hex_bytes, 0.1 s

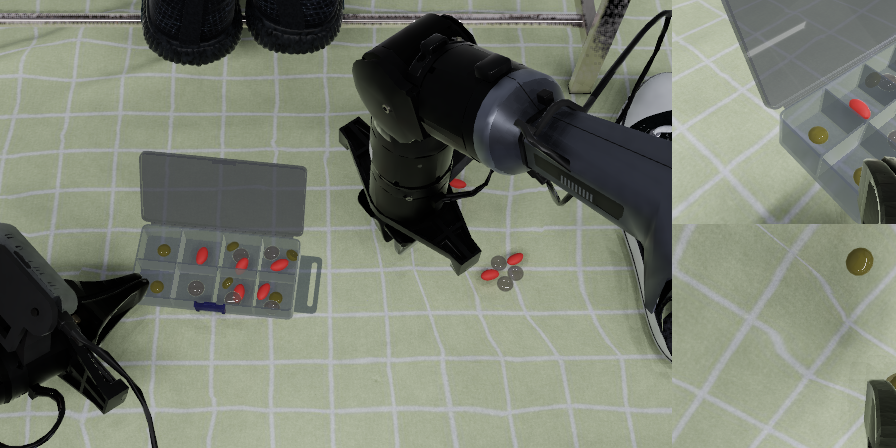R 72 679 307, 2 100 -4, 60 -5 -80, 10. L -148 684 256, 64 45 62, 70 -1 -72, 0. Camera 714, 2 91 42, 100 -2 0

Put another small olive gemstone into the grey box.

7697CD7E182A7FB75AFFF800800800800800800FFF
